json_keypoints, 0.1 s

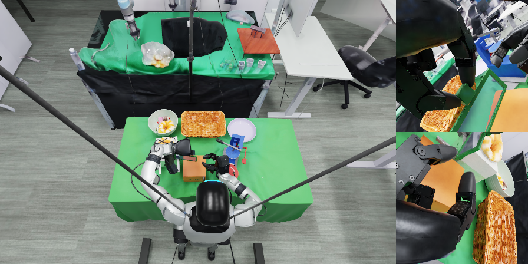R 322 22 187, 15 99 1, 97 -14 -22, 27, tips -3 70 125, 2 104 125, -40 49 63. L 344 120 223, 32 -3 -95, 11 99 1, 20, tips -13 -73 122, -11 -103 121, -51 -47 58. Camera -164 47 1265, 53 1 -85, 3 -100 1
{"right": {"points": [304.0, -96.7, 185.0, 299.0, 25.4, 191.8, 344.7, 18.6, 181.7], "thumb": [-2.7, 69.6, 125.1], "index": [1.7, 104.5, 125.0], "middle": [-40.0, 49.4, 63.0]}, "left": {"points": [305.8, 123.4, 337.0, 345.9, 139.8, 223.3, 341.4, 100.0, 223.0], "thumb": [-12.8, -73.0, 122.0], "index": [-11.3, -102.7, 121.1], "middle": [-50.6, -47.3, 57.6]}}

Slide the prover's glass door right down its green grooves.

{"right": {"points": [302.3, -97.8, 184.0, 295.5, 24.7, 191.9, 347.2, 16.6, 179.9], "thumb": [-2.7, 70.0, 125.0], "index": [1.9, 103.9, 124.8]}, "left": {"points": [298.7, 178.4, 330.7, 347.9, 190.1, 221.3, 348.5, 167.0, 221.5], "index": [-11.4, -103.0, 121.1]}}
